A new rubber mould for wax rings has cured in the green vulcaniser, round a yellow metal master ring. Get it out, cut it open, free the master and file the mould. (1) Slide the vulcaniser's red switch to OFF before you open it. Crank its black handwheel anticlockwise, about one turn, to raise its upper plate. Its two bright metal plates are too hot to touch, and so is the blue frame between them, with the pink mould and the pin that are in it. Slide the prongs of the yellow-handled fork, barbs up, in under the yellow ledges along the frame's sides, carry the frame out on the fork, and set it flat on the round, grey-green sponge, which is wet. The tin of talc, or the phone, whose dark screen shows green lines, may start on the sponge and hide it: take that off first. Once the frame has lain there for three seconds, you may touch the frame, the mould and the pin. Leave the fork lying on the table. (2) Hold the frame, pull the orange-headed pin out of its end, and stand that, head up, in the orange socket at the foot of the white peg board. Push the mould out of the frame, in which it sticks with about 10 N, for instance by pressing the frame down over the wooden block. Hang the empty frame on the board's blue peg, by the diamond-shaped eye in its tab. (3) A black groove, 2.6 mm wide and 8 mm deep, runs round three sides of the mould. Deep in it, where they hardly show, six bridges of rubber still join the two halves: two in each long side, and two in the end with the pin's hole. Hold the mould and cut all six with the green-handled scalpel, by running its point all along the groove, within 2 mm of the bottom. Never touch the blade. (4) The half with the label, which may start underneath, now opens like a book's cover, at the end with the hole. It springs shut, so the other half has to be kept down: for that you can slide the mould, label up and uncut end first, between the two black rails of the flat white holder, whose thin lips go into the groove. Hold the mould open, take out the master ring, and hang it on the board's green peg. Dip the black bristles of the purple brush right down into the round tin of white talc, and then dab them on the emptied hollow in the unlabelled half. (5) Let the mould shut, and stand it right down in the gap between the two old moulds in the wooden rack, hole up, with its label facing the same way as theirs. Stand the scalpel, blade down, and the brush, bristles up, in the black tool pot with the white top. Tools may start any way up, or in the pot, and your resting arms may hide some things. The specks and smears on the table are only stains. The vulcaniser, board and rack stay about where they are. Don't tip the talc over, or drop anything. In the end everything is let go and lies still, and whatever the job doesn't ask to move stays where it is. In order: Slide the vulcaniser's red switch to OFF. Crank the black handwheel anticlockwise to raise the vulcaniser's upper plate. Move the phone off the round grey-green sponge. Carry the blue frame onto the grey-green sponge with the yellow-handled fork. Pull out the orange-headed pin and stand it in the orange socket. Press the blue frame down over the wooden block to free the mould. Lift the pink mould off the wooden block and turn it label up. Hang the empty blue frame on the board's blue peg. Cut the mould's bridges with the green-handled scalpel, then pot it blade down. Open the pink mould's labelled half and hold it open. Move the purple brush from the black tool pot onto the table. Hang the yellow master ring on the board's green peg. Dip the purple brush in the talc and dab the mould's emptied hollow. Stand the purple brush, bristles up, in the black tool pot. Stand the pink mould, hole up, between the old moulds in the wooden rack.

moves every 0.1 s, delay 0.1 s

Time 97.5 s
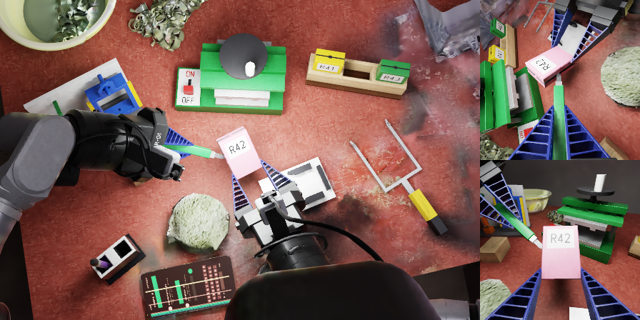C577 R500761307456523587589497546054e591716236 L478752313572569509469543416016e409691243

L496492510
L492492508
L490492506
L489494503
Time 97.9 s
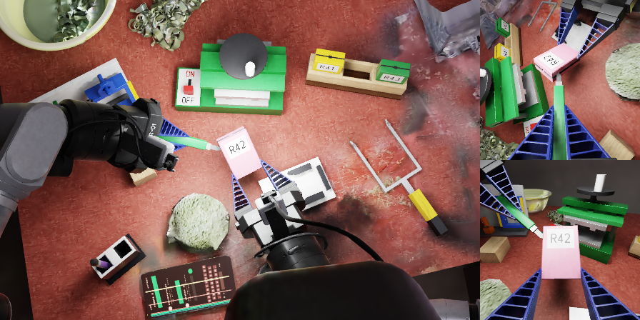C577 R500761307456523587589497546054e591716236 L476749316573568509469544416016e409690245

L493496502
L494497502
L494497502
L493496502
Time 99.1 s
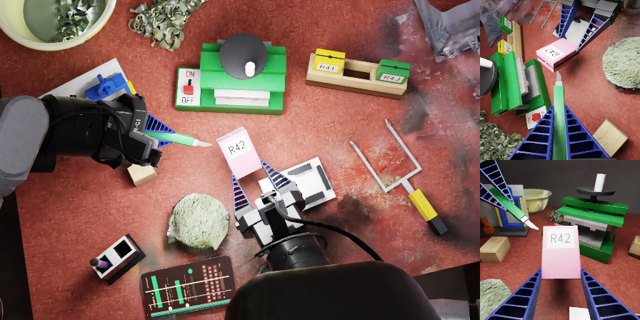C577 R500761307456523587589497546054e591716236 L471747317573568509469544416016e407687245

hold
L491496500501501501490
L482493501502502501490
L480493494507510504490
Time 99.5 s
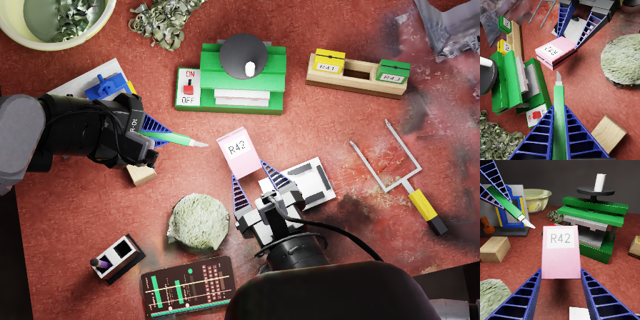C577 R500761307456523587589497546054e591716236 L468746317572569508467545417016e406686245

L483495485512517507490
R502500499499496499490 L489497479515519507490
R504501498499492498490 L492500477515520507490
R508502498500484494490 L493500477515520508490e485485487
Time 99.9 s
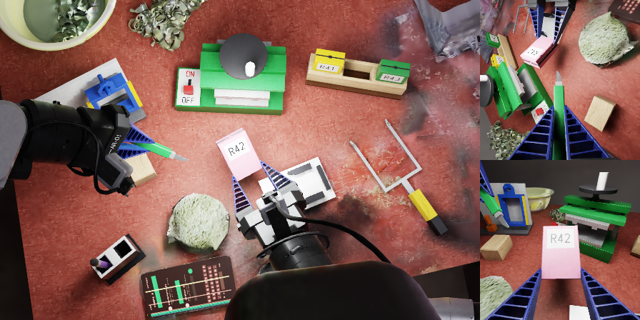C577 R501761306453524585587496549054e594714238 L462745310567574505445554437016e402682241

R509503495499477492490 L493499477515520508490e484482486
R512502496499475491490 L493500475514521508490
R510502495498474491490 L493501475514521508490
R512503496497474490490 L493500477515520508490
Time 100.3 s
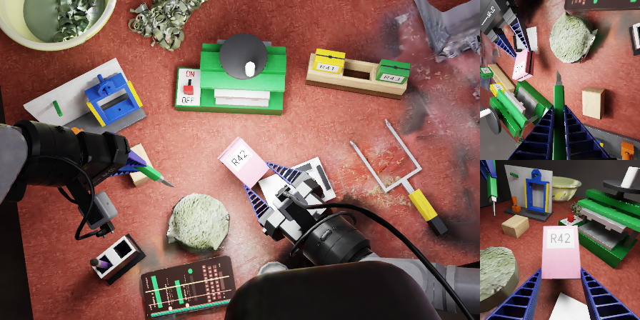C577 R505763304431532565565489575054e607702247 L458744301558581503423556470016e396677235

R512503496497475490490 L493500477515520507490
R512503496497475490490 L494499476515521507490
R514505497496476488490 L493499476514521508490
R515504501497477487490e500476522 L494499476514520508490
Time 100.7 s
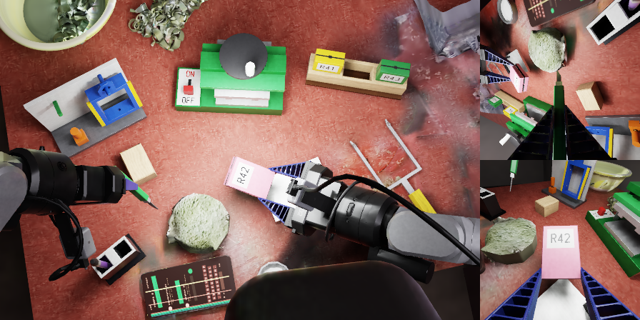C577 R509765300418547532530488595054e614687257 L455744292549587506413549508016e391671226

R514503500497476488490e495483520 L494500476515520507490
R515504500497477487490 L494500475515521507490
R514503502497477487490 L494500475514520507490
R513504500497477486490 L494500475514520507490
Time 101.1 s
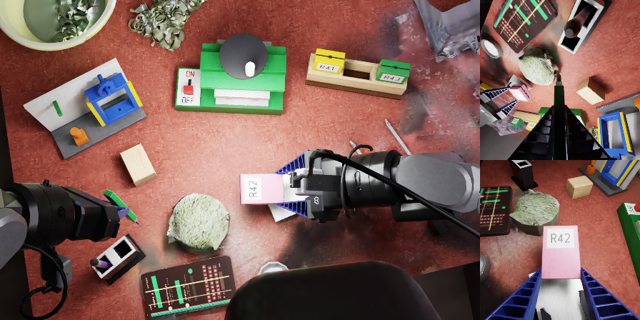C577 R515767297422563499492491599054e611679267 L451744284541590513416532545016e388662218

R513503500497479486490 L494500475514520508490
R509502501498485490490 L494500475513520508490
R506502502499490494490 L495500475513519507490
R504502501500495497490 L496501481509513505490
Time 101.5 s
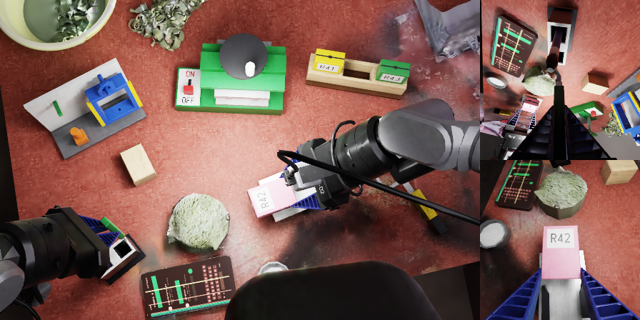C577 R519768296437574477465499594054e604675275 L448743275535591522432508573016e387648212

R501500503 L499501485504509503490
R501500502 L500501492502504501490
R501500502 L500501495
L501501497
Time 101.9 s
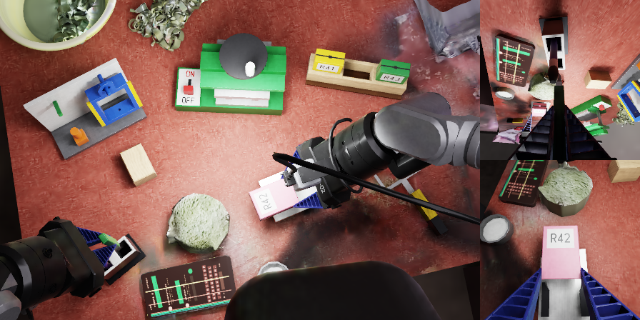C577 R519769296439575475462500592054e602675277 L447744271534591526440500580016e388639211

L501501498
L501501498
L501500498
hold
hold
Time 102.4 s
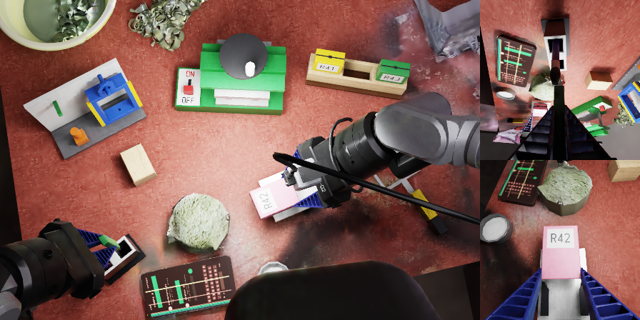C577 R520769296439575475462500592054e602675277 L447744271534591525440500580016e388639211

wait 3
R499501501 L500502500
R499503502 L500505499
R498507502 L499511499
R498510501 L499516500
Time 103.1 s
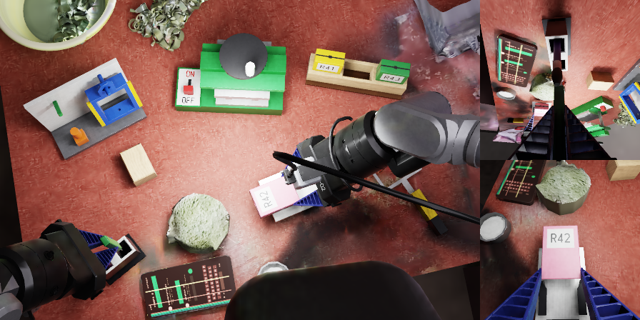C577 R519770297439575476462499593054e601676277 L447745270534591525440501580016e388641211

R499508500 L499524501
R499505499 L500530501499501501490
R499502499500501500514 L501529501495500505490
R499500499500500500513 L502525503494500508490
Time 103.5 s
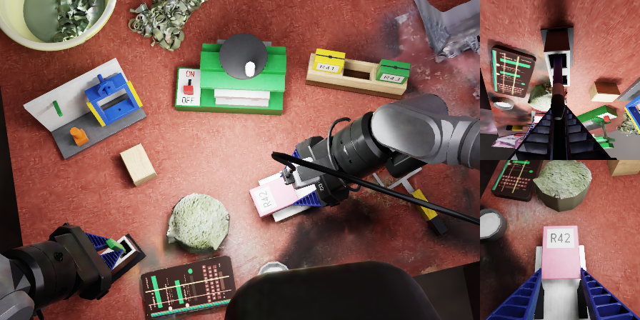C577 R519772298439575476463499593054e600678277 L447755270532592523440501580016e387656209

R500500498499500500510 L503515504495500507490
L502509503496500506490
R505494501 L500504503498500503525
R511486503 L500501501500500500525
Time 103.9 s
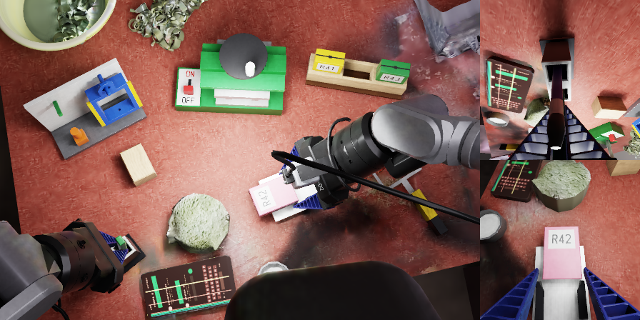C577 R520772298439575476463500593065e601677277 L448761271524596516440501580018e388669212

R508485503502499496500 L499501500500500500519
R501487501503499493500
R493492496504499490500 L498496499
R491497495505499488500 L496491498
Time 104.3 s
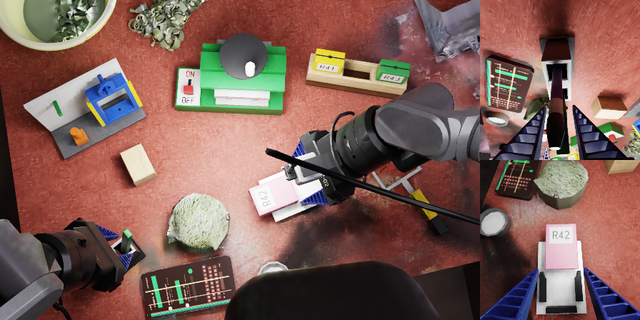C577 R522767299445581478464500593065e601671278 L448761271524596516440502580039e388668212

R487497492505498489500 L496488498
R488498492505498488500 L497488498
R489498492504498488500 L496484497498498498500
R489498492504498488500 L495481496496495496500
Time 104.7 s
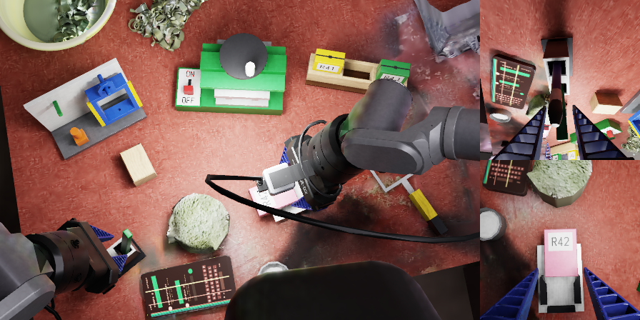C577 R518766297460590485464500593065e593664285 L447756270525596515440503580039e387662212

R490499494505499487500 L494480498496495496500
R489499493505498488500 L494480497495495496500
R490499494505498488500 L493485498494493495500
R490499495504499488500 L494490499493491493500
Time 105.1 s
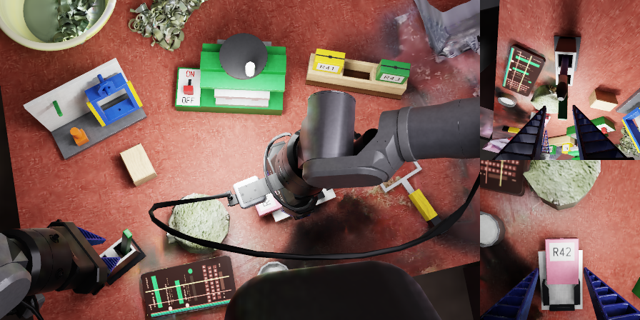C577 R513766295477597491463500593065e580660289 L445748268531595510434514574039e387652212

R490498496504499488500 L494491499492491493500
R491499498505500488500 L493491500492491493500
R495499499504500493500 L495495501496495496500
L496500501
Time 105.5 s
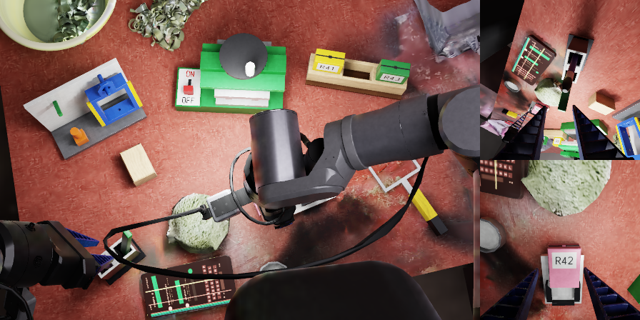C577 R509765293493600497463500593065e566659291 L444744268540592504428528563039e387647212

R503501501e503504500
Re503504500
hold
hold
